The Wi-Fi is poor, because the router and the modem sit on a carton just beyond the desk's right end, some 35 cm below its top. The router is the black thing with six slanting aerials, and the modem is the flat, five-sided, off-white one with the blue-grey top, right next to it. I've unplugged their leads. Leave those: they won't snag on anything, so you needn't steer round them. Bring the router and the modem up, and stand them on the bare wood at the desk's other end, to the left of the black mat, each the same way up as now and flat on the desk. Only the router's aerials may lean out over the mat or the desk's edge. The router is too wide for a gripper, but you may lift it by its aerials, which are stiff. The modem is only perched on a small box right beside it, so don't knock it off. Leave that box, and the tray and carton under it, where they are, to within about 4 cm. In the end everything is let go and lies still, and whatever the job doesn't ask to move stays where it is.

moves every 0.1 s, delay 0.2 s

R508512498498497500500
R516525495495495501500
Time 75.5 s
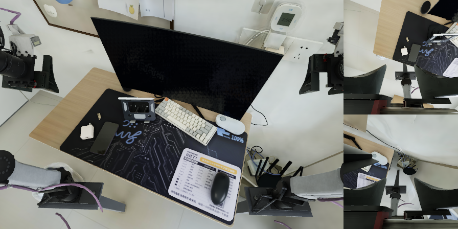C557 R615602339503585552600499496087 L393603345501587550600502495087

R517526494495494501500
R516525493496491501491
R516526493498488501491
R518530491497487501495
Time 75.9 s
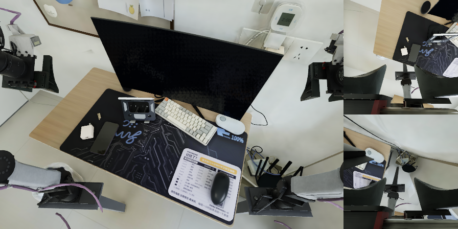C557 R621611337502589545600500497084 L393603345501587550600502495087

R512521493499489501500
R511520493500488501495
R514523492500488502495
R517530489498488502500
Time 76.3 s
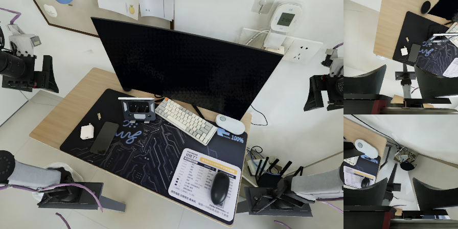C557 R628621335498592539600501504077 L393603345501587550600502495087

R512522493500489502500
R512524494499489502494
R515528495499489503494
R518536492498489503500
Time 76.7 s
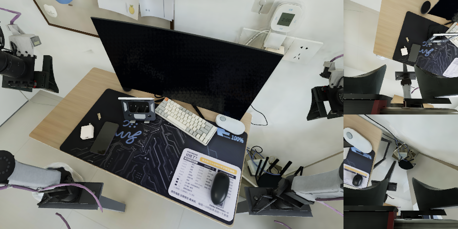C557 R633630331494593535599502511072 L393603345501587550600502495087

R513529494498490503500
R512528494499490503494
R514530495500490503494
R517537492498490504500
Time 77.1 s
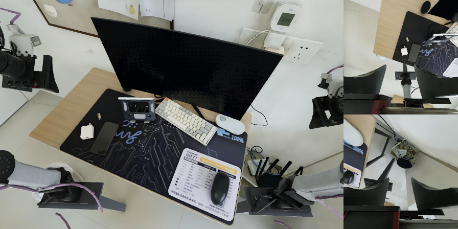C557 R640641327490595530598504518065 L393603345501587550600502495087

R511530494498491504500
R512529495499490503495
R514531495500490502495
R517537493499490503500
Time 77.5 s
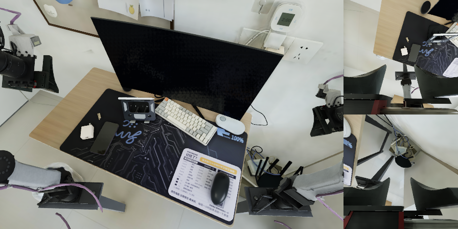C557 R645650325487596526597507524061 L393603345501587550600502495087

R511531493499491504500
R511531494499491503500
R514532495500491502500
R516538493498490503500
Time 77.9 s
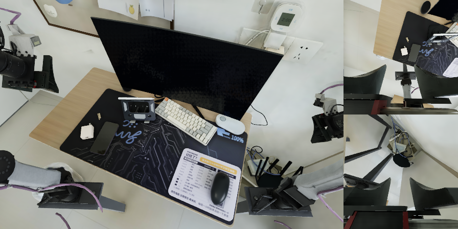C557 R650660322484596522595509530059 L393603345501587550600502495087

R511531492498492503500
R512531492498491503500
R515533492499491502500
R518540491498491502500
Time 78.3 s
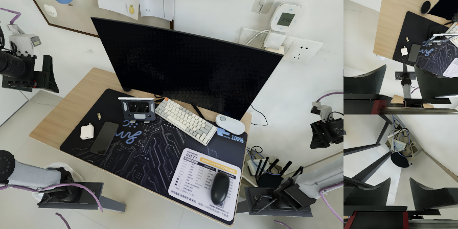C557 R656672320480596518592513537059 L393603345501587550600502495087

R513531491498492501500
R512531491497492502500
R514534491498492501500
R518540491497491501500
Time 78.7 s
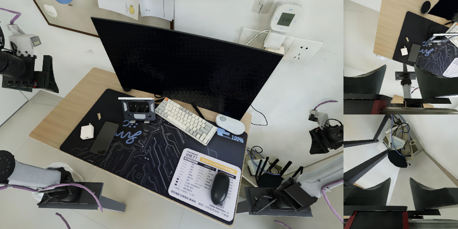C557 R661683318477596514589515542059 L393603345501587550600502495087

R515530492498493501500
R516529494499492500500
R522530497500492499500
R524534497499492499500
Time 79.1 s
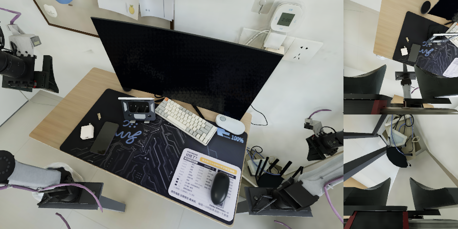C557 R663693315474596509587519546059 L393603345501587550600502495087

R519527496499493500500
R516523497500494499500
R516519499501495498500
R515519500501496499500
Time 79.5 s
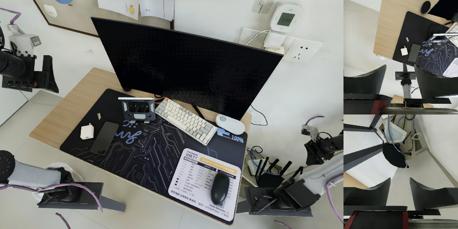C557 R667703313473596505584521551059 L393603345501587550600502495087

R512518499501496500500
R512513500501497499500
R510511500501497499500
R509509500
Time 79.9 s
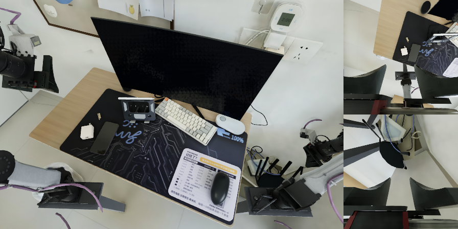C557 R670709312472596504582522553059 L393603345501587550600502495087

R508510500
R507511500
R507511500
R506510499
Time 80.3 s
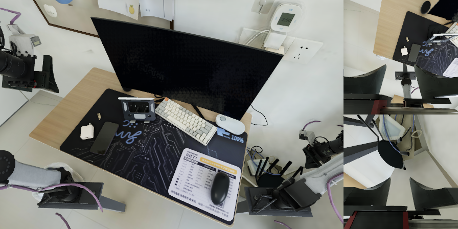C557 R671712312473596504582521554059 L393603345501587550600502495087

R507507500
R506504500
R506503501
R506502501
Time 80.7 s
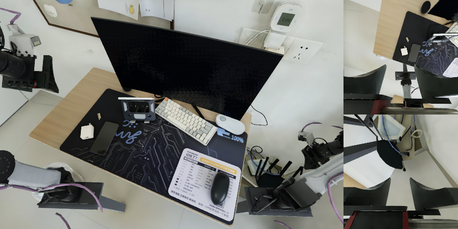C557 R671714312473596503581521554059 L393603345501587550600502495087

R506502501
R506502501
R506502501
R506502501
R506502501
R506502501
R505502501
R503502501
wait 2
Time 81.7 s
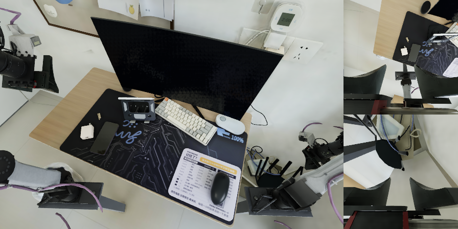C557 R672714312473596504581520555059 L393603345501587550600502495087

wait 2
R500510499500499500500
R500521498
R498533494498497501500
R497539490497497502500
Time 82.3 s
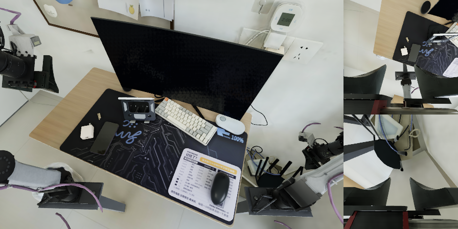C557 R673719312474596504581519556059 L393603345501587550600502495087

R498528492498497502500
R499524492498497501500
R502524495499497500500
R501525495499497500500
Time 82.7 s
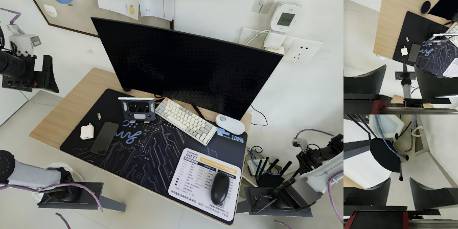C557 R672729309472596502579522557059 L393604345501587550600502495087

R498523492498497501500
R497517493498498501500
R500513495
R500507497499499500460
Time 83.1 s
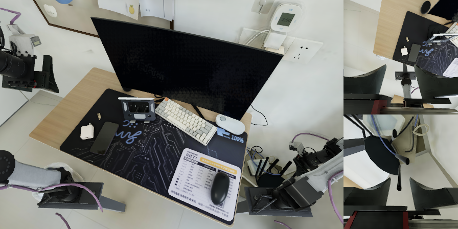C557 R672737308471596500578523559059 L393604345501587550600502495087

R500503498499499500460
R500501498499499500460
R499500499499499500481
R499500499499499500491
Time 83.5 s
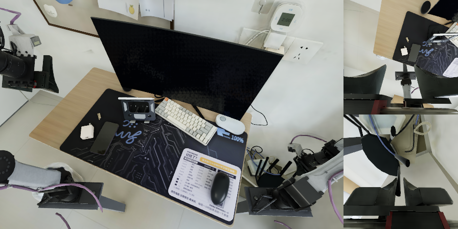C557 R672739308472596500577523559011 L393604345501587550600502495087

R500500499500499499491
R500500499499499499491
R498490497500500500491
R499481496501501499491
R499467494503501498491
R502453495504502497491
R505438497504502497491
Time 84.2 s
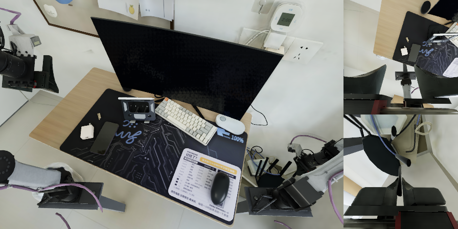C557 R671737306471596501578523559010 L393604345501587550600502495087

R506428500505503497491
R504424500505503497491
R502426499505503497491
R499428498504503498491
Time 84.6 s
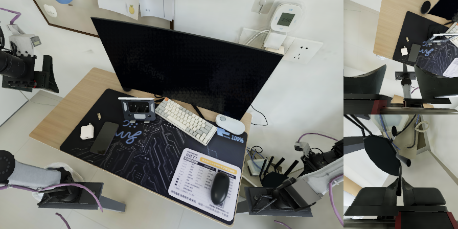C557 R673721304474596504579519558010 L393604345501587550600502495087

R497429497504503499491
R496449499503502499491
R497468501503502498491
R498482503503501498491
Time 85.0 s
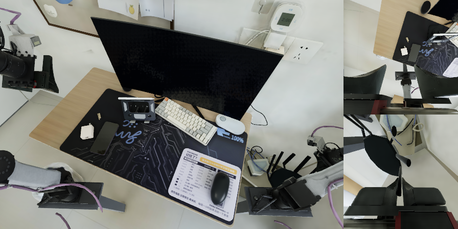C557 R673702303474596506580518557010 L393604345501587550600502495087

R496485502
R495485502
R495485502
R495485501
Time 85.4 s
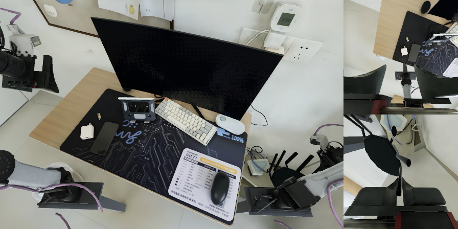C557 R674701303475597507580516558010 L393604345501587550600502495087

R495485501
R495485501
R495485501
R495485501
R497486502
R498489502
R499495501
R497498500
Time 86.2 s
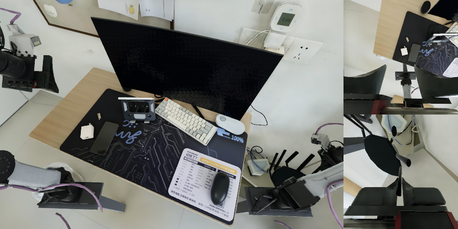C557 R674698304477597509580514558010 L393604345501587550600502495087

R497498500
R497498500
R498498500
R498498500
R498498500
R498498500
R498498500
R498498500
R498498500
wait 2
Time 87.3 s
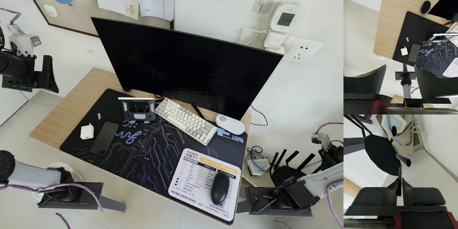C557 R673698303476597509580515558010 L393604345501587550600502495087

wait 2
R496485502
R493471504501500499491
R492460506502500497491
R497470508503500496491
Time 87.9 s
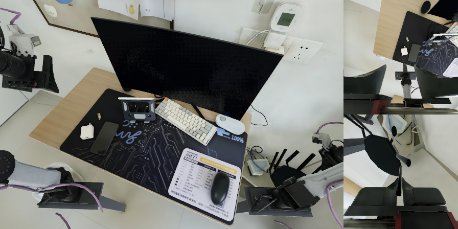C557 R671694303475596508581516557010 L393604345501587550600502495087

R492473511504499495491
R485473510504499496491
R479467511504499496491
R485474511504499497491
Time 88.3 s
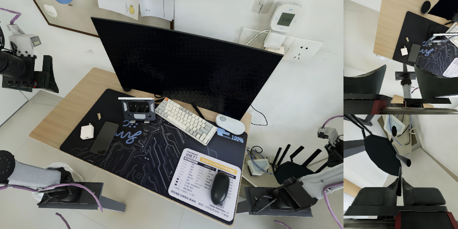C557 R669682304481597511582509557010 L393604345501587550600502495087

R487474512504499496491
R484474511504499496491
R478469510504499496491
R484476510504500496491
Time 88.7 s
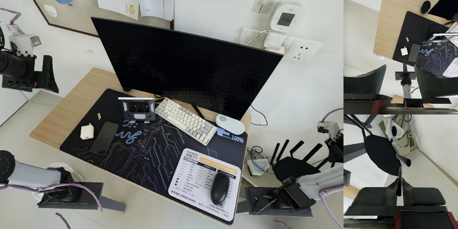C557 R663672306485598515581504558010 L393604345501587550600502495087

R486476511505500495491
R483475511505500495491
R477469510506499495491
R484476509505500496491
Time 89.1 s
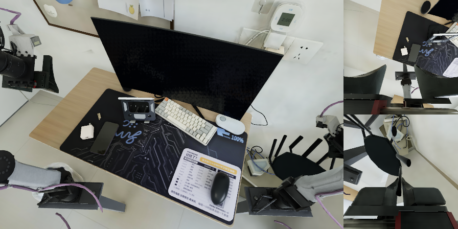C557 R656662308490598519581497558010 L393604345501587550600502495087

R486476510506500496491
R484475511506499496491
R478468511507498495491
R486474512506499495491
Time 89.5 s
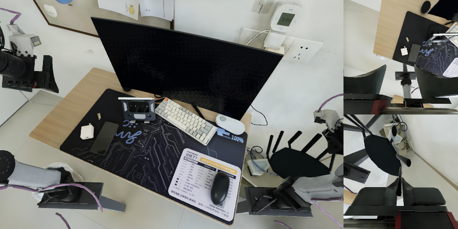C557 R649652309494597523581491558010 L393604345501587550600502495087

R489472514508499494491
R488469514508499494491
R486460516510498492491
R493464516509499493491
